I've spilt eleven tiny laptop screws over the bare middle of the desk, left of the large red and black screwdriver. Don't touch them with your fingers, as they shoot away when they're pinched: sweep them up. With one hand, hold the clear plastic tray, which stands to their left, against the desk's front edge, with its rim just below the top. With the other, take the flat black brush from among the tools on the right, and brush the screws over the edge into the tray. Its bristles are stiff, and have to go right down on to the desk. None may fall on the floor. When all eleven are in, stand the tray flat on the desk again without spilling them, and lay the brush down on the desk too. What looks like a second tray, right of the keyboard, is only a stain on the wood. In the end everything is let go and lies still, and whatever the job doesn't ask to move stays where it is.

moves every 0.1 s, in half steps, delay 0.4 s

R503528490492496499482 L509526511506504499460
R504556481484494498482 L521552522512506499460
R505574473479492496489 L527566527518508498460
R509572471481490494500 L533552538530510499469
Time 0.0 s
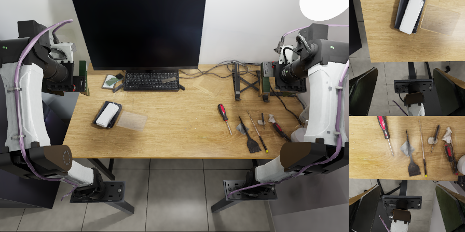C558 R588633358497590543600502502087 L414632356502589546600498499087

R510566469485488492500 L532542549540508497476
R513562470487486491500 L533538555540508497491
R515566470485486490500 L535540556540510495500
R515570470483486490500 L537540562540510495500
R515568470483486490500 L537538558539510493500
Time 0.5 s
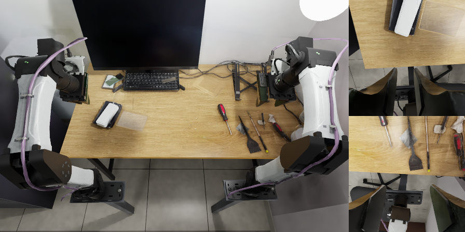C558 R588649355495596528600504506070 L418649357504588547600498494017

R514570468483486490500 L539536560541510493500
R516570468481486490500 L537534560541512493500
R514570468481486490500 L539532560541512493500
R514572468479486490500 L539530562541512493500
R514578468477486491500 L542530564543512493500
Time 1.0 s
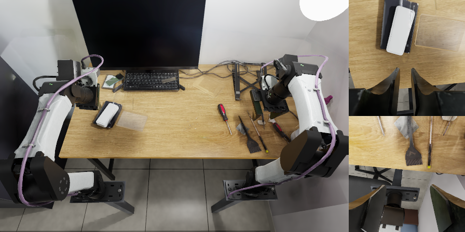C558 R589664349496599515599502512070 L423665363508582557599499489017

R514580468475486491500 L541528562543512493500
R513578472477486493500 L537528560539512491500
R511570475479486492500 L533524557535510492500
R510560479483488494500 L530520553531508492500
R508546481485490496500 L529510545527508493500
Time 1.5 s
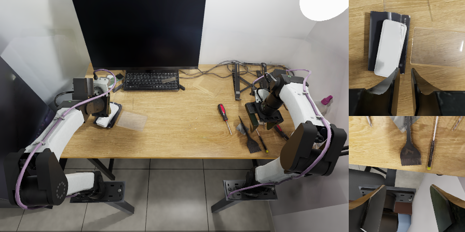C558 R591680344499600502598501517070 L429681368512573567598500482017

R506538483489492495500 L525504537523508493500
R504532483489492495500 L520500532519506494500
R504528481490492497500 L517504524515506494500
R502524482490494497500 L516504518513506494500
R502522482490494497500 L516504514511506495500
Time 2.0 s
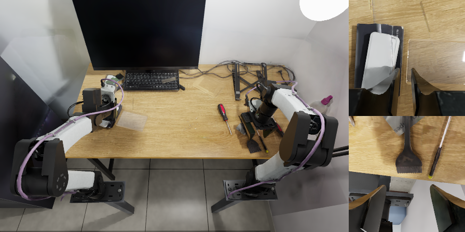C558 R593691342501600494598500521070 L432690374516565575598501479017

R502522480490494497500 L516504514509506495500
R501522478488494497500 L518504514509506495500
R501520478488494497500 L518504512507506495500
R501514478488494497500 L515500510507504495500
R501508478490494497500 L515494508507504495500
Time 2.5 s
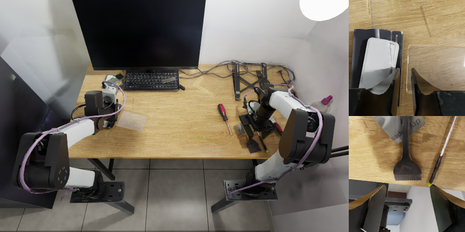C558 R593696342502600494598499522070 L433693375516562577598501479017

R499504478490494499500 L515492508507504495500
R499504476488494499500 L515492506505504495500
R499502476488494499500 L513492507505504495500
R499502476488494499500 L513494505505504495500
R499502476488496499500 L511494505504504496500
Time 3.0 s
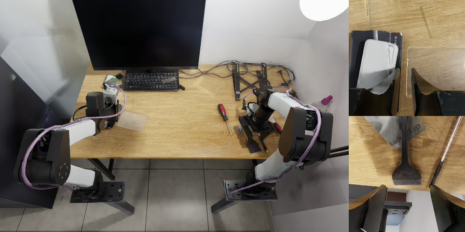C558 R593698342502600494598499522070 L433694376517561578598501478017

R499500478490498499500 L508498503
R500498482492498499500 L506498501
R498498486494500501500 L502498502
R499498490
R499498494
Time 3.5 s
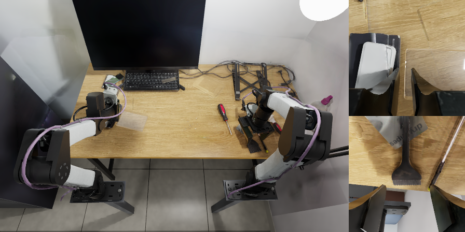C558 R593699341503600492597499524070 L434694377519559579597500477017

hold
hold
hold
hold
R500508500 L500512502
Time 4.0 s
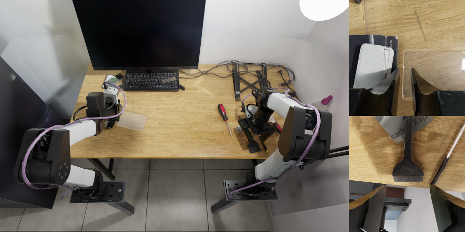C558 R593698339503599489597500525070 L435694377520559579597499476017

R500518500 L500524504
R500524500500502500500 L500530502
R501528510 L502530500
R502528518506502499500 L502520500
R502528520508502499500 L504514504
R502520520510502499500 L504508504
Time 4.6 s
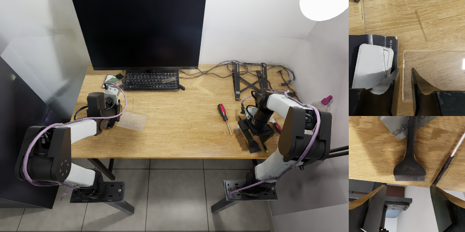C558 R593700337502599486597501525070 L435697377520560578597499476017

R502520520508502499500 L504508502
R502522520508502499500 L504508498
R502520520508502499500 L504508498
R502516518508502499500 L504510496
R502510520508502499500 L504510496
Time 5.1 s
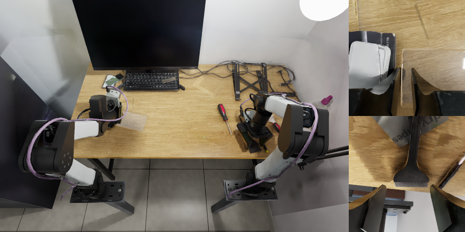C558 R593703336502599485597502525070 L435700377520559578597499476017

R502508520508502499500 L502510496
R502506518508502499500 L500508496
R504506518508502499500 L496506496
R502506514506502499500 L496506496500494502500
R501504510 L496506496
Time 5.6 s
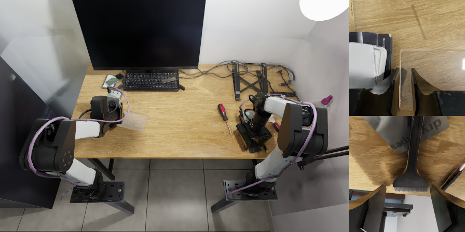C558 R593705337502599485597502525070 L437701377521558578597498475017

R501502506 L496506496
R501502506 L494504499
R501502506 L494502501
R499502506
R501502506
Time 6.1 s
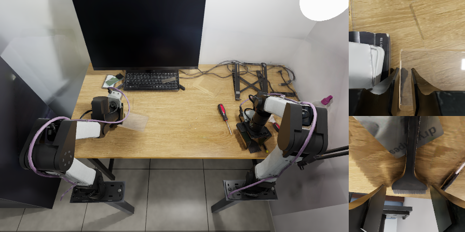C558 R593705338503599487597501525070 L437701377521558578597498475017

R501502506
R501502506
R499502506
R499502506502500500460 L502500498500502500483
R499502506502500500460 L502500498500500500483
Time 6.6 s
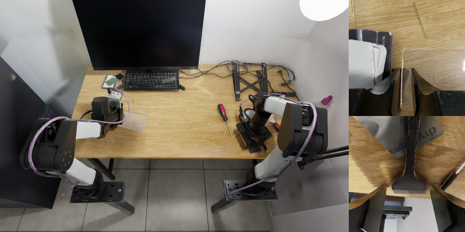C558 R593705338503599487597501525069 L437701377519558579597499477017

R496502502502502502460 L502500500500500500494
R496500500500502502460
R496500500500502502460
R496500500
R496500500
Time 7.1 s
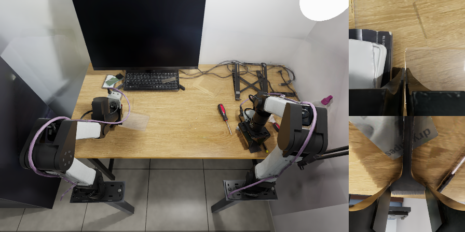C558 R594706338504599488597499525054 L437701377519558579597499477001

R496500500
R496474502509502505490 L502474496
R496448502517502506490 L503448494
R491426505525500509490 L518432480
R487410506529500511490 L529422472502498500500
R469422508523500509490 L545442458500494500500
R451440512515500510490 L548468444498490500500
R446452518511502509490 L543486441496486500500
R431458530513504509490 L537500433494482503500
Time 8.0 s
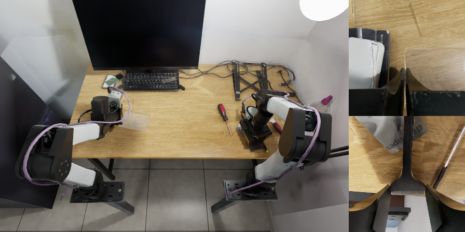C558 R594699341503600501597497523054 L440695374520558579597499476001

R426460537515508508490 L534506432494480503500
R419462546517512508490 L534502432496480502500
R440468537515512506490 L513500454496480502500
R441472545517514506490 L511498456498478502500
R437476550517514506490 L517500452498478502500
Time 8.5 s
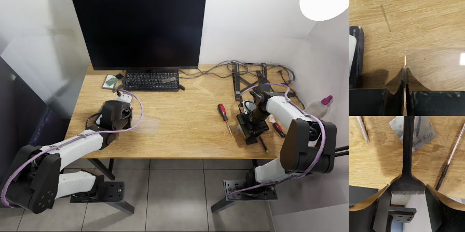C558 R584694346500600508597498525054 L454690363520557579597499475001

R422474559519512506490 L535498438500480502500
R444474551519510504490 L515494458500480502500
R446472553519512504490 L512490462502478502500
R442472555521514504490 L518486462502476502500
R429472563520512502490 L540484449502480502500
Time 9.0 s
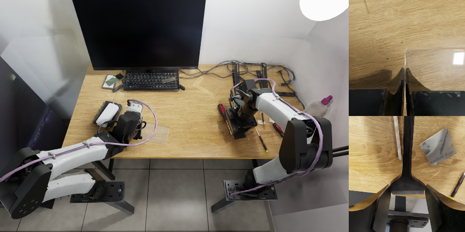C558 R571692352498599514598499522054 L465692351518559579598500478001

R446474553518510502490 L525484469502480502500
R450472556520514502490 L517486470504476504500
R446472559522514501490 L518488464505476505500
R431470566524512501490 L536488449505480505500
R444470555520510502490 L518486468504480504500
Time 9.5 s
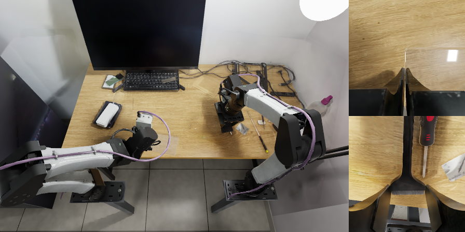C558 R559692360496598522598500519054 L475692340515559579598499482001

R446470557520512502490 L513488470505478505500
R445468561522514501490 L514488464505478505500
R429468569524512501490 L532488450505482507500
R444470555520510502490 L516486466505484507500
R446470555520512502490 L509486471507482509500
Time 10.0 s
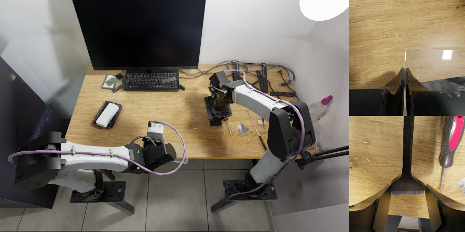C558 R549691367496596528599500515054 L483692332510559580599498489001

R444468559522514501490 L510488465507482511500
R431468566524512501490 L525488453507484511500
R446470553520510502490 L510486467507486511500
R448476556520510502490 L499490478508486513500
R447482563518510502490 L498496480510486515500
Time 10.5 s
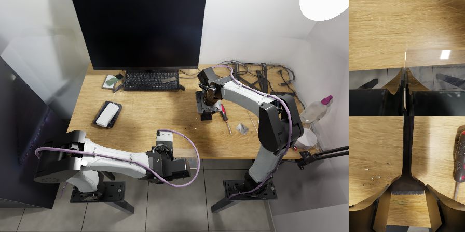C558 R537691375497594535599499511054 L495693321506560580600496495001

R445484565518510502490 L504500479510488515500
R443494561516508502490 L499516488510492515500
R448500556514506502490 L485528506510494515500
R461494547512506503490 L478518515510494515500
R471494528512506503490 L478524521508496513500
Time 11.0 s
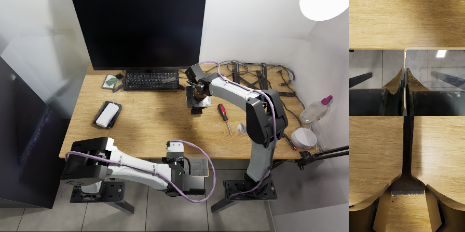C558 R526692384498591541600499508054 L504695312503560580600495500001

R479490512512504503490 L477526527507498511500
R481484510512504503490 L477526525507500511500
R488492497510504501490 L473522527508500513500
R496496486508504499490 L475514527508500515500
R502498480506504499490 L475510527508500515500
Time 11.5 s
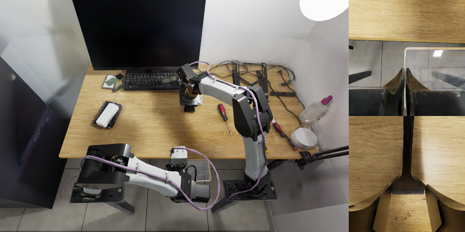C558 R520696389498590543600499507054 L505701310501560580600495503001

R500486486508504501490 L473510525508500517500
R496470498512504503490 L471508528508502517500
R495464505512504503490 L471506532508502519500
R495464505512504503490 L471504530508502519500
R496464504510502503490 L473500531508502517500
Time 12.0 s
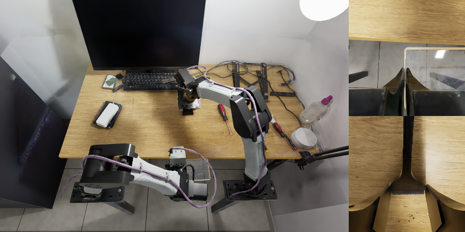C558 R519701386499591542600498507054 L505705312501560580600493504001

R498464504510502503490 L471500532508502517500
R499464506510502503490 L471498530508500517500
R497466506510502503490 L471494528508500517500
R497470506508502501490 L471492526510498517500
R498484504 L471492526510498515500
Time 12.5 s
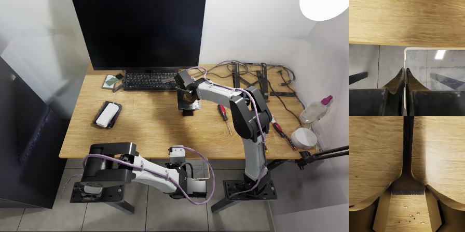C558 R519701386499590543600498507054 L505707314502560580600494502001

R500496502 L471492526510498515500
L471492526510498515500
L473492523510496515500
L474492521508496513500
L474492519508496513500
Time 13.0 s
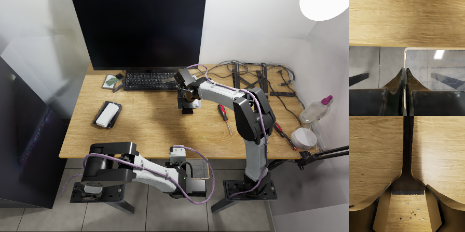C558 R518697386498588547600499506054 L505708315502560580600495501001

R497508494500498500490 L474496519508496513500
R496518486500496502490 L474500519508496513500
R495526478 L474500519508496513500
R497530472500494502490 L476500519508496513500
R495520470502494504490 L476500519508496513500
R493510471505494505490 L476500519508498513500
R495508456502496504490 L476500519508498513500
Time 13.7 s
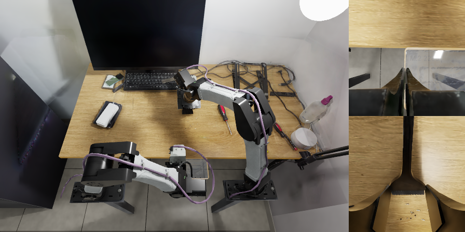C558 R519699385499589546600498506054 L504708315502560580600496501001

R498510446 L476500519507496511500
R503510437 L476500519507496511500
R506510435 L476500519507496511500
R508508435 L476500519507496511500
R508508435 L476500519507496511500
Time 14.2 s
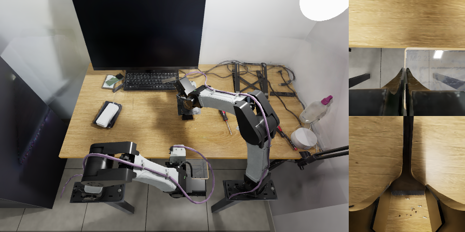C558 R518701378496588548600499509054 L504708315502560580600496501001

R508508435 L476500519507496511500
R511508436 L476500519507496511500
R511506438 L476500519507496511500
R511506436 L476500519507496511500
R511506436 L476498519507496511500
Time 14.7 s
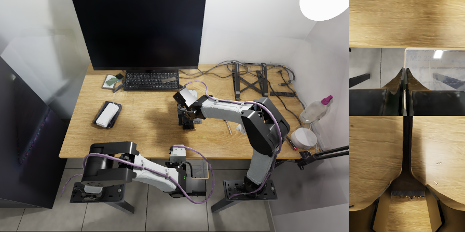C558 R519701364496588547599499510054 L504708315502560580600496501001

R513506436 L476498519507496511500
R515508438 L476500519507496511500
R517508436 L476500519507496511500
R518510433 L476498519507496511500
R520510433 L476498519507498511500
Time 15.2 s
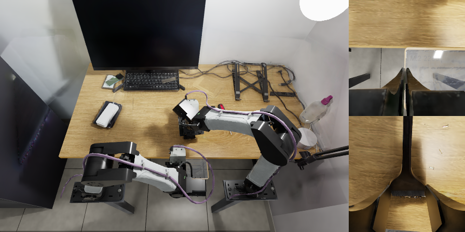C558 R519701351494588548599500511054 L504708315502560580600496501001

R524512431497504494490 L476500519507498511500
R528512430495504495490 L476500519507496511500
R532514430495504493490 L476500519507496511500
R532514430495506493490 L476498519507496511500
R531510440497506490490 L476498519507496511500
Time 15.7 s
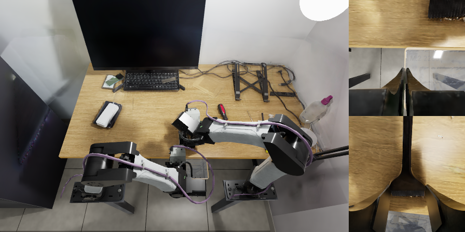C558 R518700339491587549599503512054 L504708315502560580600496501001

R533506452497506490490 L476498519507496511500
R534492478497508490490 L476498519507496511500
R534480496497506488490 L476498519507496511500
R527468521495502491490 L476500519507496511500
R516458547495500493490 L476500519507496511500
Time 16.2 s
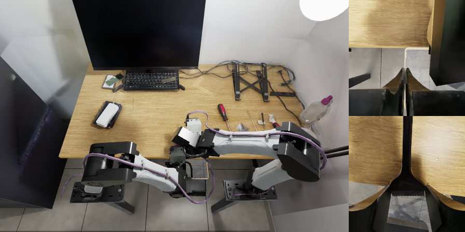C558 R518699328490587549599505512054 L504708315502560580600496501001

R507464543495498495490 L476500519507496511500
R510476549493494493490 L476498519507496511500
R514490553491492491490 L476500519507496511500
R513496559489492491490 L476500519507496511500
R510504567489494491490 L476500519507496511500
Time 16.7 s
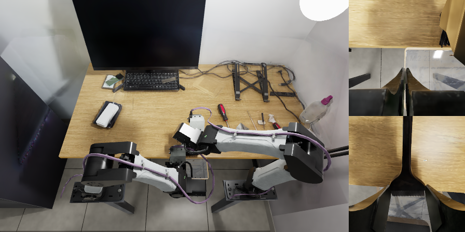C558 R521693334494585552600504505054 L504708315502560580600496501001

R506510570489492491490 L476500519507496511500
R505512576489492493490 L476498519507496511500
R500510554491490495490 L476500519507496511500
R497508559494490497490 L476500519507496511500
R496508567494490499490 L476500519507496511500
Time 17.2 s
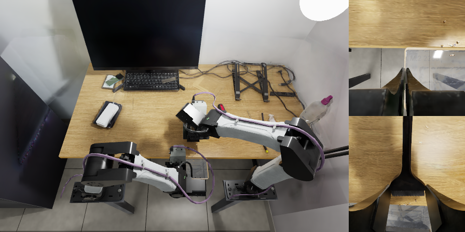C558 R523690348497586551600502502054 L504708315502560580600496501001

R494508583494492501490 L476500519507496511500
R498510569494494501490 L476500519507496511500
R496510567494492501490 L476498519507496511500
R492510571494490501490 L476500519507496511500
R494510585494492501490 L476500519507496511500
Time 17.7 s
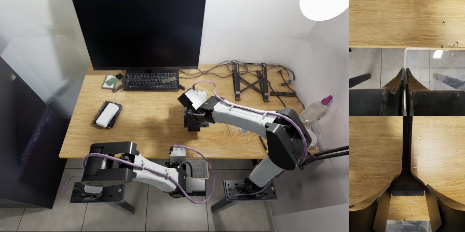C558 R525689362500587549600500500054 L504708315502560580600496501001

R499514564494494501490 L476500519507496511500
R501520560494492499490 L476498519507496511500
R499522559492492499490 L476498519507496511500
R496524565492492499490 L476500519507496511500
R502524554492494499490 L476498519507496511500
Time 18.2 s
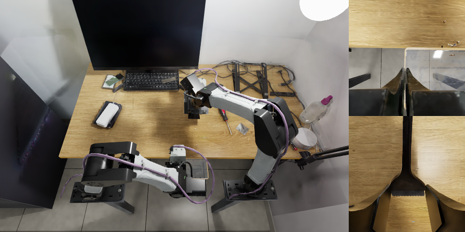C558 R526688377501586550600501498054 L504708315501560580600496501001

R504532536490492499490 L476498519507496511500
R503538524490492497490 L476500519507496511500
R502542518490492497490 L476500519507496511500
R500538514490492499490 L476498519507496511500
R499532506492492501490 L476498519507496511500
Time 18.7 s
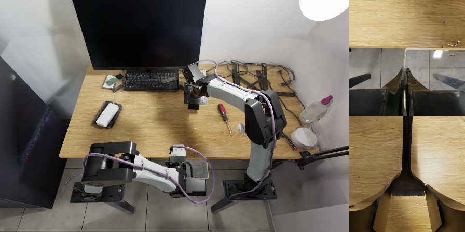C558 R526689389501586552600501497054 L504708315501560580600496501001

R496528500494492501490 L476498519507496511500
R495530495494492501490 L476500519507496511500
R495534491494492501490 L476498519507496511500
R498538486494494501490 L476498519507496511500
R500538486492494501490 L476498519507496511500
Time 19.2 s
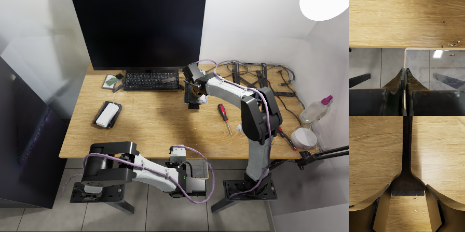C558 R526692390502587550600500497054 L504708315501560580600496501001

R499530490494494501490 L476498519507496511500
R495522495496494502490 L476498519507496511500
R495522495496494502490 L476500519507496511500
R497522494494494503490 L476498519507496511500
R497522492494494501490 L476498519507496511500
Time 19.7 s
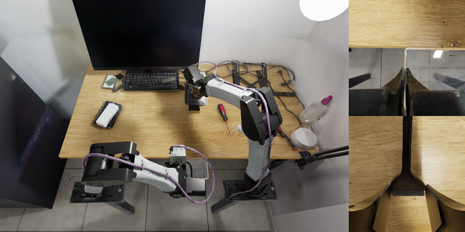C558 R527694390502587549600499497054 L504708315501560580600496501001

R497518494494494501490 L476500519507496511500
R500516496496496500490 L476498519507496511500
R502514498 L476498519507496511500
R502512498 L476498519507496511500
R500510498 L476498519507496511500
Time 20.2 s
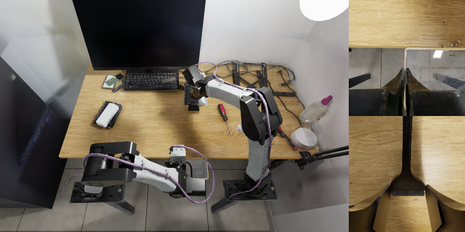C558 R526695389500587549600500499054 L504708315501560580600496501001

R500508500 L476498519507496511500
R502506500 L476498519507496511500
R502504500 L476498519507496511500
L476498519507496511500
L476498519507496511500
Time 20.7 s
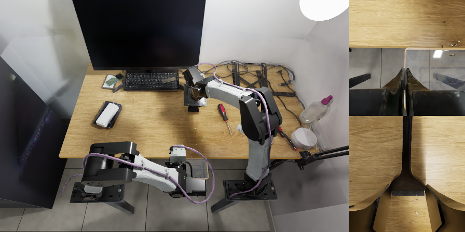C558 R526696389499588548600501500054 L504708315501560580600496501001

R505510495500504498490 L476498519507496511500
R511520491500510498490 L476498519507496511500
R516526486500514498490 L476498519507496511500
R518526486502518500490 L476498519507496511500
R514514482504518500490 L476498519507496511500
R509504475506518501490 L476498519507496511500
R509502453504514500490 L476498519507496511500
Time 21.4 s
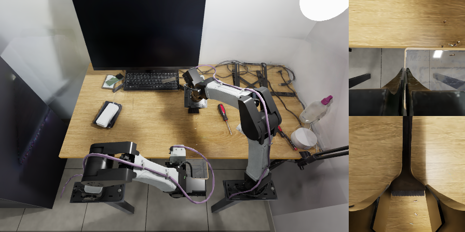C558 R527700387500589546600500500054 L504708315501560580600496501001

R504500433500510496490 L476498519507496511500
R501500419498508496490 L476498519507496511500
R502498417498506496490 L476498519507496511500
R506496417498508496490 L476498519507496511500
R507494423500508496490 L476498519507496511500
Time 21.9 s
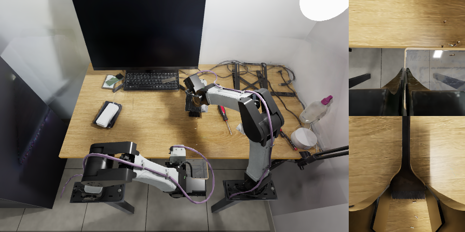C558 R528702383501587549600502494054 L504708315501560580600496501001

R507492425500508496490 L476498519507496511500
R507490425502508496490 L478498519507496511500
R508490427502508496490 L478498519507496511500
R510490426500510496490 L476498519507496511500
R512490426500510498490 L476498519507496511500
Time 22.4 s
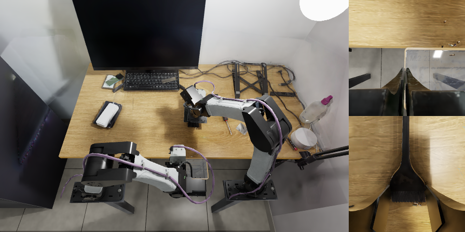C558 R526704368501588547600502495054 L504708315501560580600496501001

R513492424500512496490 L476498519507496511500
R515492420500512496490 L478498519507496511500
R515492422500512496490 L478498519507496511500
R517492421498512496490 L478498519507496511500
R519494423497512494490 L476498519507496511500
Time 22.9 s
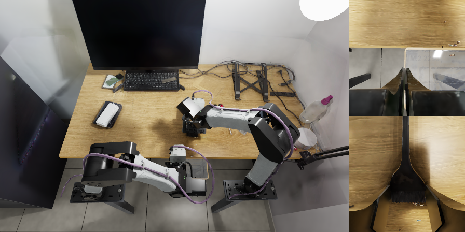C558 R524704355500588548600502496054 L504708315501560580600496501001

R522494427499512494490 L476498519507496511500
R522494429499512494490 L478498519507496511500
R524494433499512494490 L478498519507496511500
R527494438499512492490 L476498519507496511500
R527494440499512492490 L478498519507496511500
